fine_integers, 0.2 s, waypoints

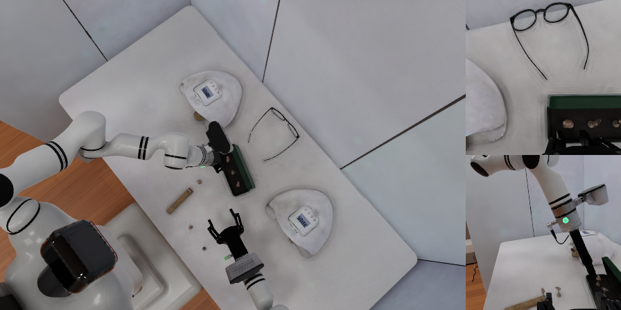R 321 -96 126, 19 92 -35, 97 -24 -8, 66. L 443 56 54, 32 -11 -94, -30 -95 0, 27. Camera 316 -148 1335, 13 15 -98, 76 -64 0
32061,-9646,12617,-16870,-12489,-10903,6560,44349,5561,5419,30039,-4641,5282,2716

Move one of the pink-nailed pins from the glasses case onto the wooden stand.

32061,-9646,12616,-16870,-12489,-10903,6560,44534,5458,5544,30025,-4597,5296,2754
